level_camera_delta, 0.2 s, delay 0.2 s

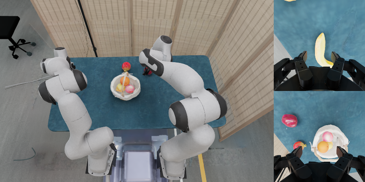R 68 979 700, -29 95 8, -26 0 -97, 85. L -545 1181 676, -7 93 -37, 98 -1 -21, 62. Camera 1268, 1 88 47, 100 -1 0

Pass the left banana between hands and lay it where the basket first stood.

R500500500500500500501 L499552481500504501501
